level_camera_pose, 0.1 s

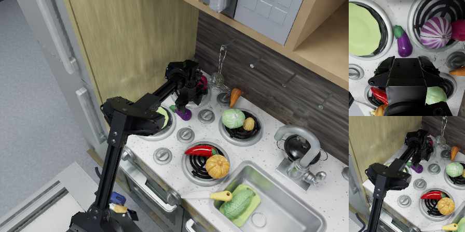R 51 666 510, 3 100 1, 77 -3 64, 46. Camera 724, 1 82 58, 100 -1 0
R513666377503600501577497564046

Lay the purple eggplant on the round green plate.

R512669377501600500575499566046
